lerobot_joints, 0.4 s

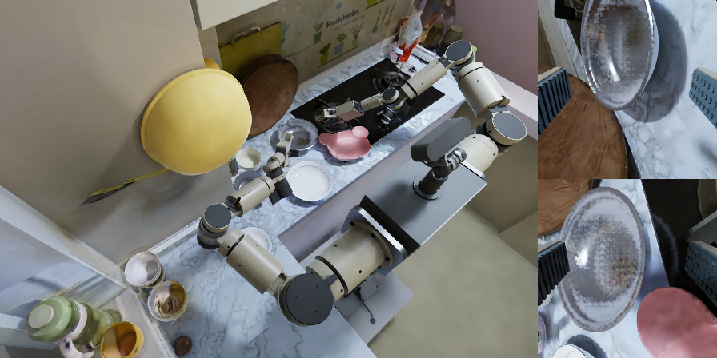R joints 8 65 134 101 14 -27 -16, 530 -181 96, 60 42 -68, -21 -73 -64, 74. L joints -12 77 18 -97 -60 30 31, 500 27 105, 43 -66 -61, -44 44 -78, 75. Camera -67 571 1070, 43 -33 -84, -61 -79 0
{"right_j1.pos": 8.2, "right_j2.pos": 64.8, "right_j3.pos": 134.4, "right_j4.pos": 100.7, "right_j5.pos": 13.9, "right_j6.pos": -26.9, "right_j7.pos": -16.5, "right_grip.pos": 98, "left_j1.pos": -11.9, "left_j2.pos": 76.6, "left_j3.pos": 18.1, "left_j4.pos": -97.4, "left_j5.pos": -59.8, "left_j6.pos": 29.8, "left_j7.pos": 31.2, "left_grip.pos": 100}

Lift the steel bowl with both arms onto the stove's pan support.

{"right_j1.pos": 8.2, "right_j2.pos": 64.8, "right_j3.pos": 134.4, "right_j4.pos": 100.7, "right_j5.pos": 13.9, "right_j6.pos": -26.9, "right_j7.pos": -16.5, "right_grip.pos": 100, "left_j1.pos": -13.3, "left_j2.pos": 77.3, "left_j3.pos": 22.2, "left_j4.pos": -96.3, "left_j5.pos": -58.1, "left_j6.pos": 24.6, "left_j7.pos": 36.1, "left_grip.pos": 100}
